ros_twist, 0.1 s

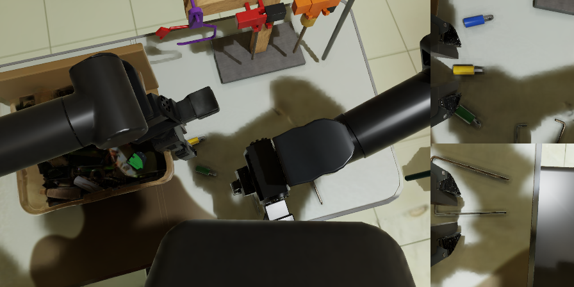R 218 -77 8, 0 0 -100, -8 100 0, 23. L 359 48 20, 3 -26 -97, -99 -13 0, 33. Camera 156 24 780, 23 -5 -97, -23 -97 0

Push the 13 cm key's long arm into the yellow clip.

right_twist: {linear: {x: -0.005, y: -0.001, z: 0.004}, angular: {x: 0.00, y: 0.00, z: 0.00}}
right_gripper: {position: 0.022}
left_twist: {linear: {x: 0.003, y: -0.002, z: -0.033}, angular: {x: 0.00, y: 0.00, z: 0.00}}
left_gripper: {position: 0.033}
